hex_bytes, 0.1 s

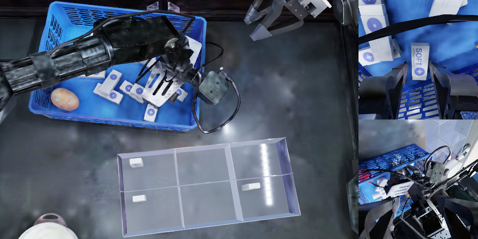R 149 519 292, -60 65 -46, 0 -57 -82, 49. L 21 713 243, 13 99 -10, 53 2 85, 30. Camera 729, 4 97 24, 100 -4 0

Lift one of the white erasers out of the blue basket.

80080080080080080039E80D7E980A8068057FF921
